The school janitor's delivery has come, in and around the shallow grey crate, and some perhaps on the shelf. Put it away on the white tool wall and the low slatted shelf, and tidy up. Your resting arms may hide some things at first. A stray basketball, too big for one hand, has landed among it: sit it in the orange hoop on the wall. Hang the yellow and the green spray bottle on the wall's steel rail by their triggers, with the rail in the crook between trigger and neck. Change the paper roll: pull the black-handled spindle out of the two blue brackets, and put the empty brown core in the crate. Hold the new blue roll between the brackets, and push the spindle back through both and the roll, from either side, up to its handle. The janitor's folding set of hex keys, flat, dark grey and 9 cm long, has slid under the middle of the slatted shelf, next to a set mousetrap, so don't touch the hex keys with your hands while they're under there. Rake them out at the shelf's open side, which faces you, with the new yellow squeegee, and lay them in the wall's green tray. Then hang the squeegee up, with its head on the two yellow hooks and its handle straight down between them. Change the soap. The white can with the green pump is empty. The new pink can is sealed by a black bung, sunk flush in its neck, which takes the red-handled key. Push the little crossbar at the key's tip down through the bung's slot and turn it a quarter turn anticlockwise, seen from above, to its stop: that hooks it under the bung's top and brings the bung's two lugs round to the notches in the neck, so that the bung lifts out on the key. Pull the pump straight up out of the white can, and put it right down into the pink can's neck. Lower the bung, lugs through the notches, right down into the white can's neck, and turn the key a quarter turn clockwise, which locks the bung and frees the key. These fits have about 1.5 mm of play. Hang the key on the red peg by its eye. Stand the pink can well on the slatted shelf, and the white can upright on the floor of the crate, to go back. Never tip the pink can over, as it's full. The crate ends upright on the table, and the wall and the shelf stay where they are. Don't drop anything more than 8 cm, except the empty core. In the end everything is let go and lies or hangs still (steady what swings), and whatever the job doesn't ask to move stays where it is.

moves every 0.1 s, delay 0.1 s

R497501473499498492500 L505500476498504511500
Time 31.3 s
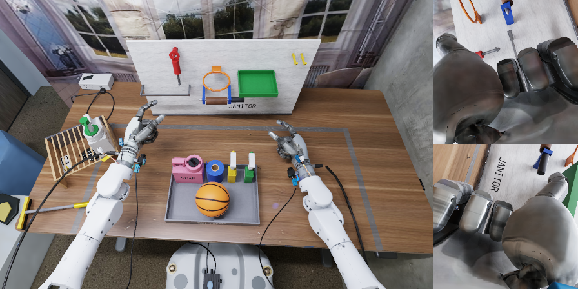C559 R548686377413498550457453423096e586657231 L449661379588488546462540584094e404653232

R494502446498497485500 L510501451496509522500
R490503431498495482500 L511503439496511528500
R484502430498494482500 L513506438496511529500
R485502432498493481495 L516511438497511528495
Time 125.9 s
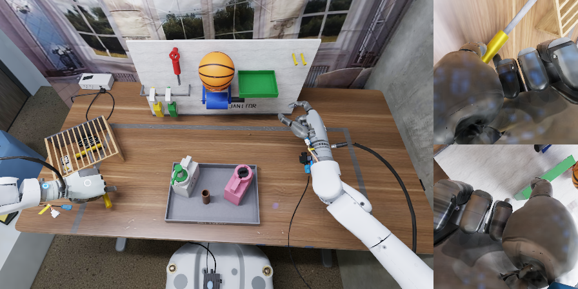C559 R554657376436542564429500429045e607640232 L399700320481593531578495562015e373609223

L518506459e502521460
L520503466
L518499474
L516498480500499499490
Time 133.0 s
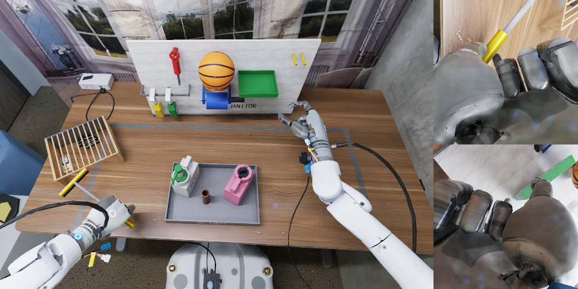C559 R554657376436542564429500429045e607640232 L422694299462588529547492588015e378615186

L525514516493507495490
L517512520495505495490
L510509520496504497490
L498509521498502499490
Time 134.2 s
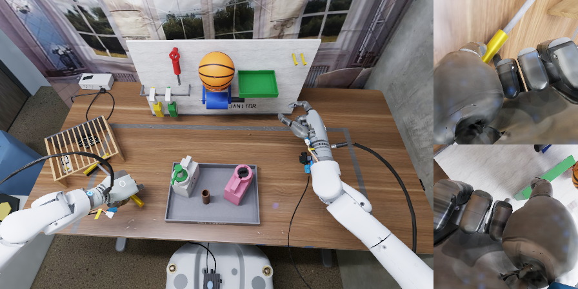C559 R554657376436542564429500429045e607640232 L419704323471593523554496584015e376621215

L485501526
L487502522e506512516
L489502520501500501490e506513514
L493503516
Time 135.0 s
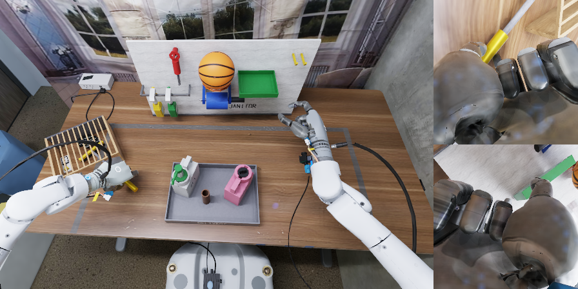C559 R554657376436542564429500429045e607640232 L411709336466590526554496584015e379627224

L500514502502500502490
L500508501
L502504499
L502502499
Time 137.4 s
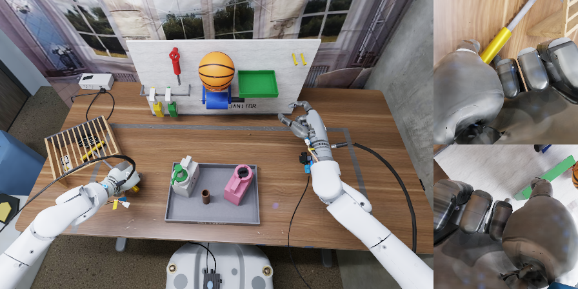C559 R554657376436542564429500429045e607640232 L414711334446580528544498590032e381632219

L512504494
L501501499500500500466
L500500500500500500466
L500500499500500500486
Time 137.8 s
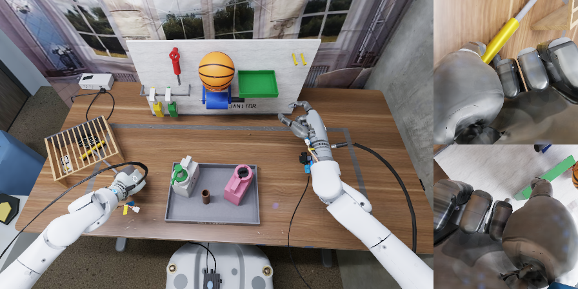C559 R554657376436542564429500429045e607640232 L416712332446579528544498590016e382634217

L500500499500500500486
L500500500500500500486
L500497500
L500494500
L500495500
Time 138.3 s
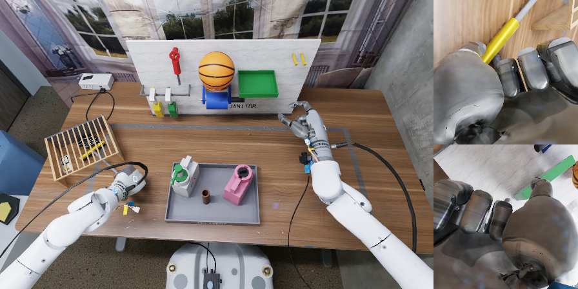C559 R554657376436542564429500429045e607640232 L417712332447580528544498590016e382634217

L499497501
hold
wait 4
L497498502500500499490
L496496504499500498490
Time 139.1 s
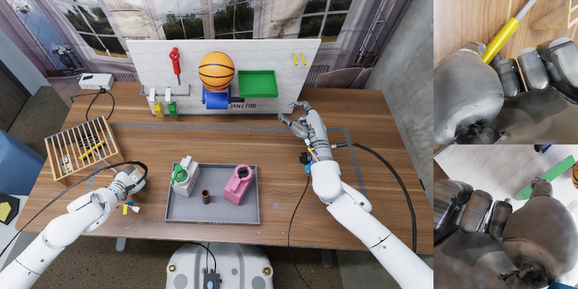C559 R554657376436542564429500429045e607640232 L417711332447580528545498589016e382633217

L494496505499500498490
L494495507500499498490
L494495507500499497490
L495496506
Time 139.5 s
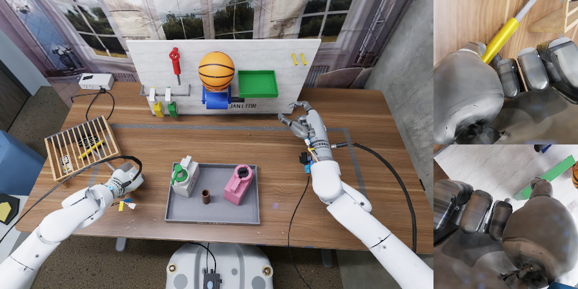C559 R554657376436542564429500429045e607640232 L415710333449582527544498590016e381633218

L494497507500500498490
L495497507
L494497507
L497498507
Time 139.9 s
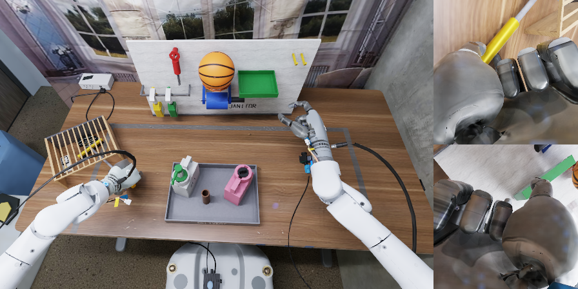C559 R554657376436542564429500429045e607640232 L414709336452583526544497590016e381632220

L499499508500499499490
L500500505
L502500505500498500490
L504501506
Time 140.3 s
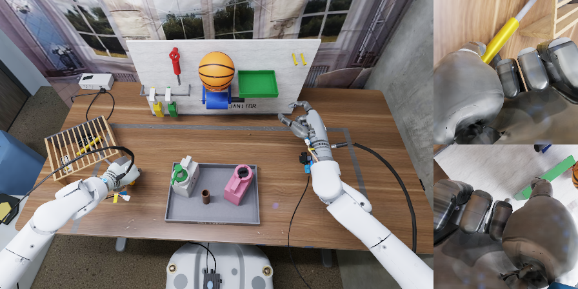C559 R554657376436542564429500429045e607640232 L413708338451583526543497590016e382632221

L505500507500498499490
L505500508
L505500508500498499490
L505500507500498500490
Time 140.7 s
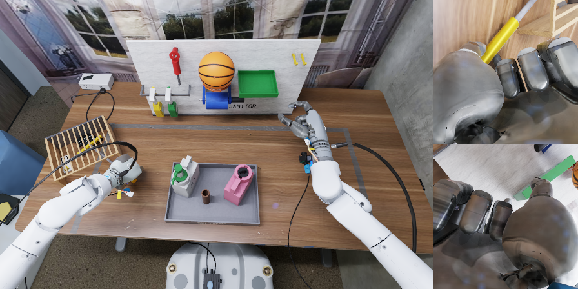C559 R554657376436542564429500429045e607640232 L414708340451584524541497591016e383635224

L505500507500498500490
L505500508501498500490
L505500508501497499490
L505501508
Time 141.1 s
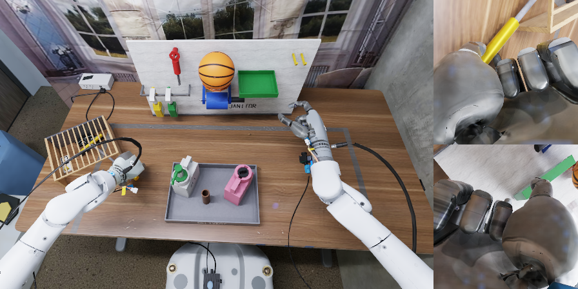C559 R554657376436542564429500429045e607640232 L416708343450584523538497592016e385637226

L505500508500498500490
L504500508
L505500508500498500490
L504500508500497499490
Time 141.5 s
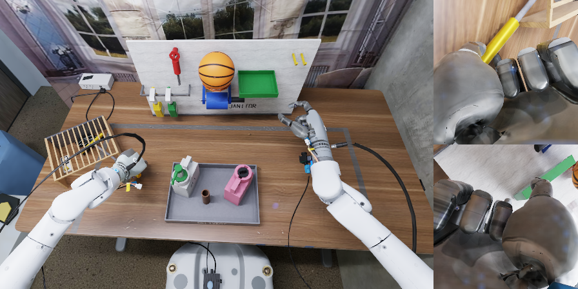C559 R554657376436542564429500429045e607640232 L417709345449584522536498593016e387638228

L503500505
L501500503
hold
hold
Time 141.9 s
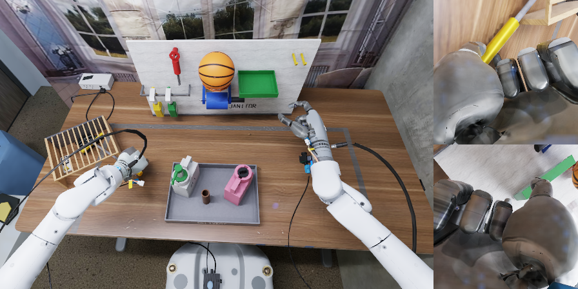C559 R554657376436542564429500429045e607640232 L418708347450584521534497594016e388639230

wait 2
L499500501
hold
L498500501
L497500502
L498500501
hold
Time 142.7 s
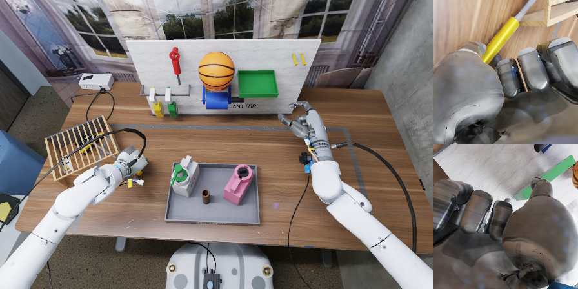C559 R554657376436542564429500429045e607640232 L418709347450584521534497594016e388639230

hold
hold
L500498495500502501490
L501497490500503501490
L498495489500504500490
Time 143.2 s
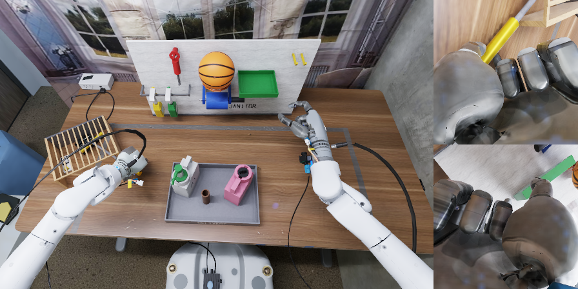C559 R554657376436542564429500429045e607640232 L418708346449584522536497593016e387638229

L495493489500504500490
L491489490500504501490
L491487489500505500490
L491490490500505500490
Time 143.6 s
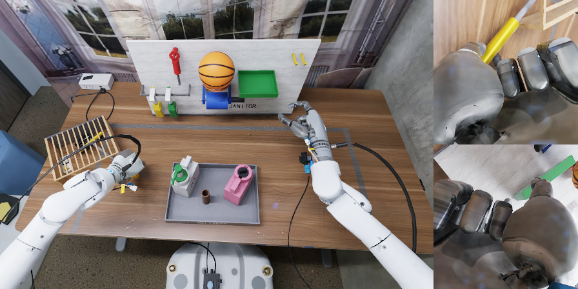C559 R554657376436542564429500429045e607640232 L416705342451584524541497591016e384635226

L489493492500504501490
L489497492500505501490
L488498493500505500490
L482500492499506500490
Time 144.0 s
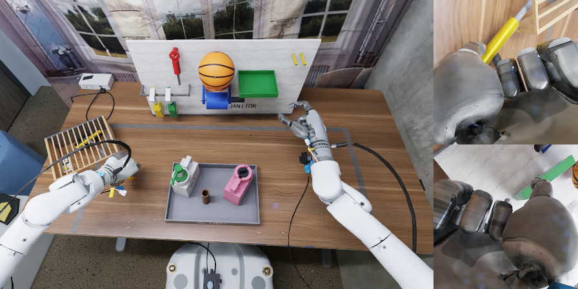C559 R554657376436542564429500429045e607640232 L413702340453584528547496588016e380629223

L478500492499507501490
L475500491499507501490
L475500491500508501490
L474501491500508501490
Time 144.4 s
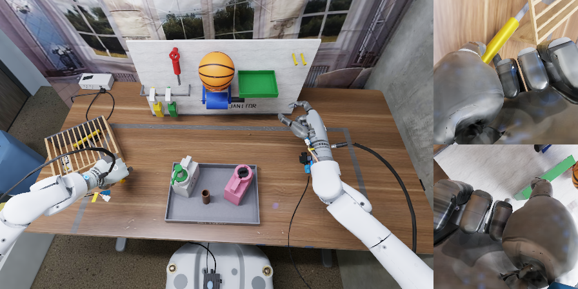C559 R554657376436542564429500429045e607640232 L406702337457584533556496583016e377623221

L474501491500508500490e497494495
L475501493500507499490e500500496
L477501496501505497490
L478501498502505496490
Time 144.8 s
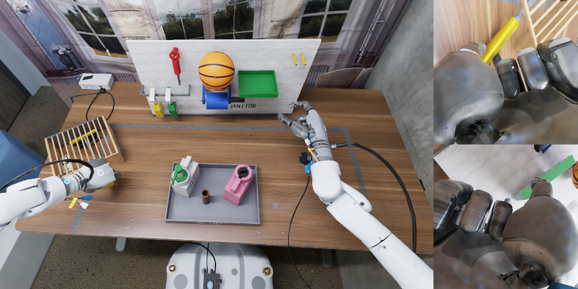C559 R554657376436542564429500429045e607640232 L396702335463584540566494575016e375619220

L476502497502506497490
L476503497502506497490e501502503
L477502497502506496490e502505505
L488500500502503497490
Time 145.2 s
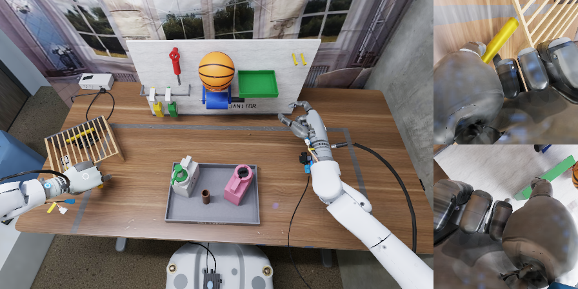C559 R554657376436542564429500429045e607640232 L387703333472584545573488567016e375618221

L495499502
hold
hold
hold
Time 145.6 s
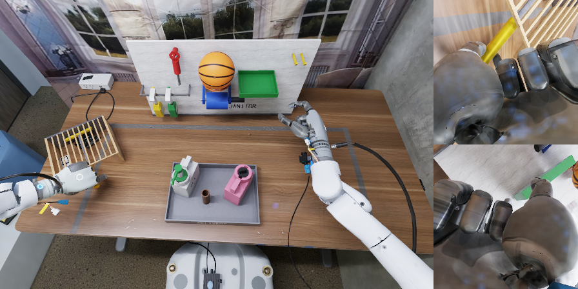C559 R554657376436542564429500429045e607640232 L385703334472584546573487567016e375619222

L500501502501500497490
L498501505502500496490
L497501504502499497490
L498501503503499496490
L498503503503500494490
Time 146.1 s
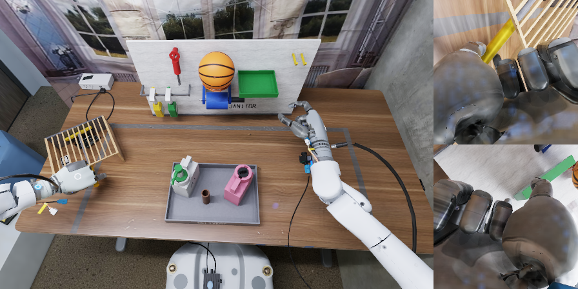C559 R554657376436542564429500429045e607640232 L385702336477584549572481566016e376621222

L497506500503500493490e505513501
L499505501505500492490e506514500
L501504501505499491490
L500505500504499492490
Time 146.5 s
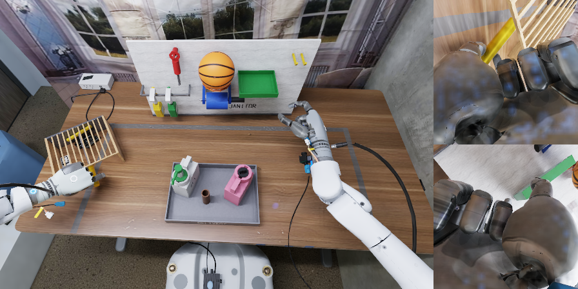C559 R554657376436542564429500429045e607640232 L384704336486583555570469565016e378624223

L500504499502499495490
L500503499
hold
hold
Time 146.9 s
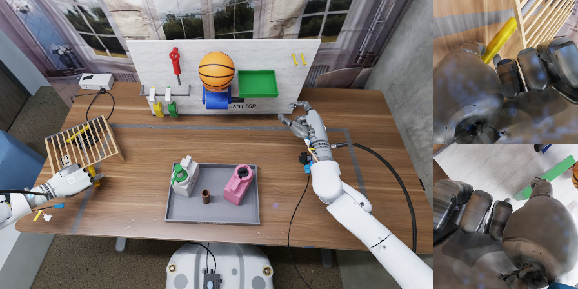C559 R554657376436542564429500429045e607640232 L384705336489582556568465565016e378626223

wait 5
L505501500
L508501500500498500490
L510501501500497500490
L510501500500497500490
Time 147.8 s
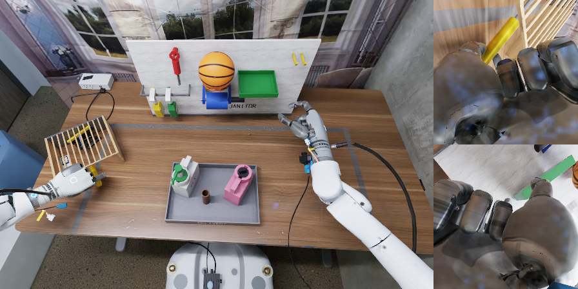C559 R554657376436542564429500429045e607640232 L386705336488582556567465566016e379627222

L511500501500497500490
L512500502500496500490
L513500503501496500490
L513500503501496500490
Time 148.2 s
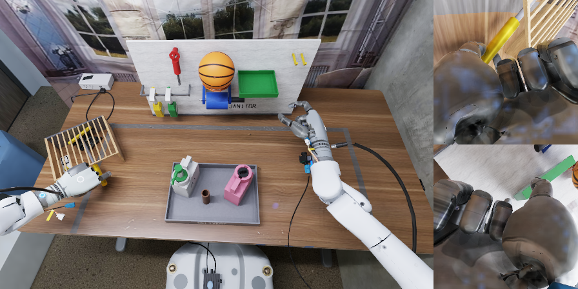C559 R554657376436542564429500429045e607640232 L390705337485582555563465570016e379629218

L513499503500496500490
L513499504500496500490
L513499505501496500490
L513499504501496500490
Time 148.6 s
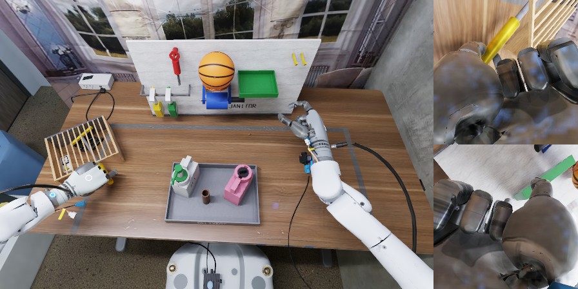C559 R554657376436542564429500429045e607640232 L396706339481582554558465574016e381632215

L513498504500496500490
L513498504500496500490
L513498505501496500490
L513499504501496500490
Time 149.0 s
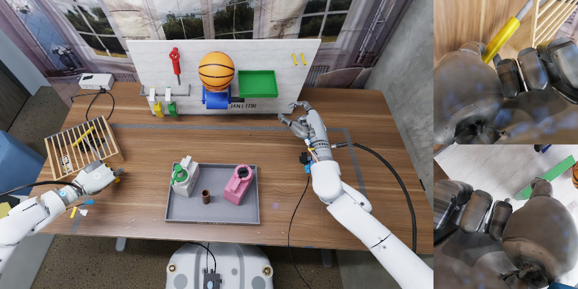C559 R554657376436542564429500429045e607640232 L401706340478582552554466577016e383635213

L508499502
L503498501
L499498501
L498498501
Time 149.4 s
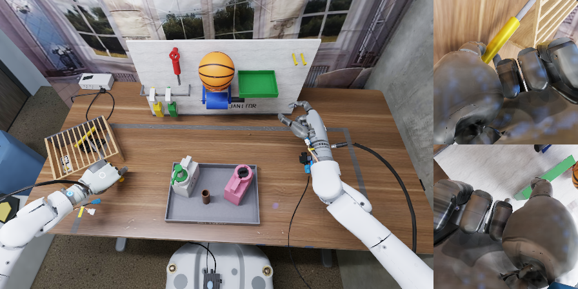C559 R554657376436542564429500429045e607640232 L403705341477582552552465578016e383636213

L498498501
L498498501
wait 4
L495497500496502501490
L491493499492505503490
L486489501491507505490
L486488502492507505490
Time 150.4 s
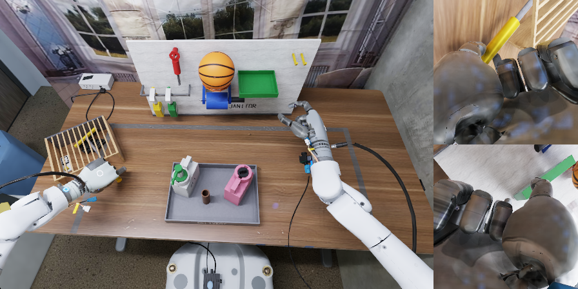C559 R554657376436542564429500429045e607640232 L401704340478586546558474577016e381632217

L486490501491507505490
L486491501490508506490
L486492501491508508490
L488492502492507508490
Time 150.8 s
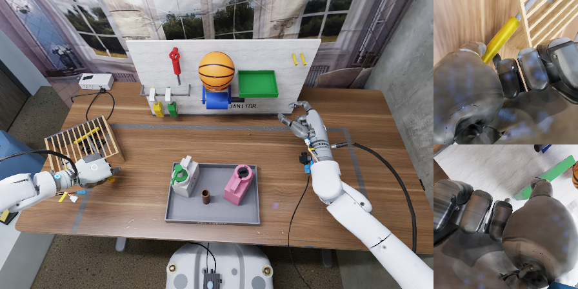C559 R554657376436542564429500429045e607640232 L396701339475590537568489573016e379625228

L492498502493505504490
L494503503493503501490
L497503503496501500490
L501500503
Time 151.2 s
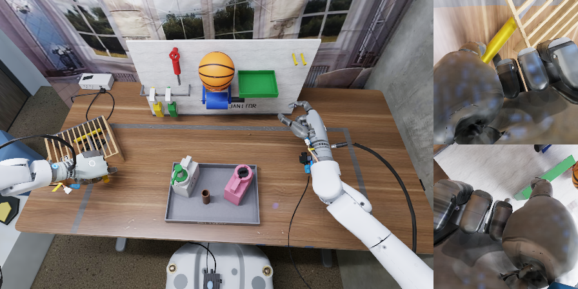C559 R554657376436542564429500429045e607640232 L393702339473591530571499570016e379622236

hold
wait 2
L505501492
L509500484500501500490
L508501478499502501490
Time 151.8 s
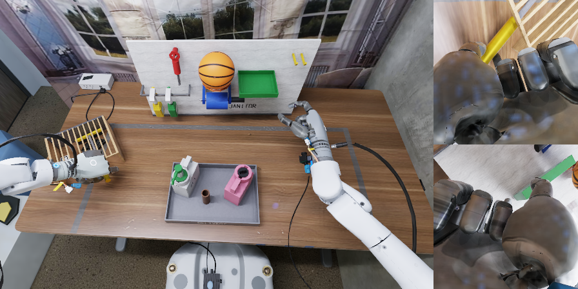C559 R554657376436542564429500429045e607640232 L395701338474592530571498570016e379622235

L507502478
L509501475499502500490
L511501472
L511501470
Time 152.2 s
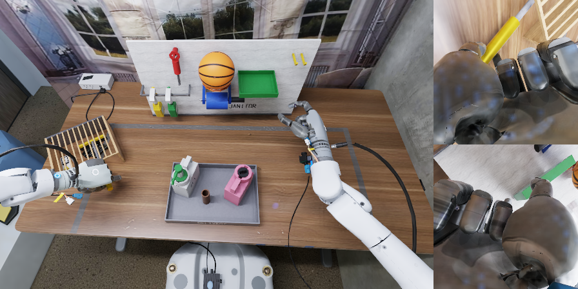C559 R554657376436542564429500429045e607640232 L400701328475592530573498568016e377621225

L512502469
L513502467499502501490
L514502467
L515501468e503507471
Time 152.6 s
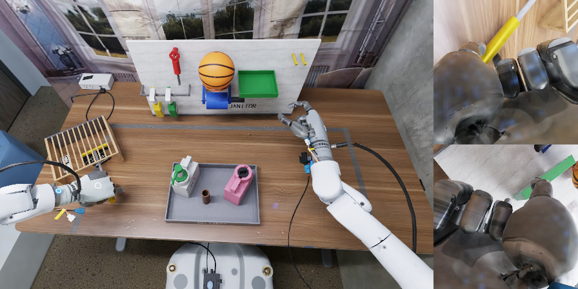C559 R554657376436542564429500429045e607640232 L404701318474592531574498567016e375620216

L516501468e504509471
L516500469499501499490
L515500469
L516500471
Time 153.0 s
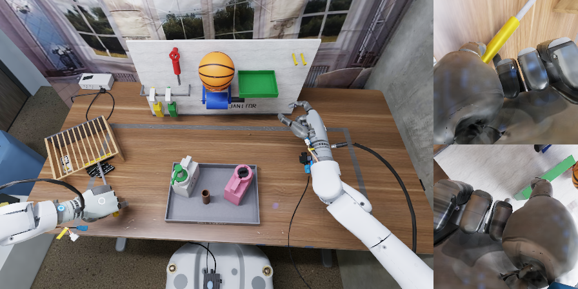C559 R554657376436542564429500429045e607640232 L411701305474592530575499567016e376622204

L517499472499500499490
L520496476498498498490
L522494480497496498490
L526493485496494497490
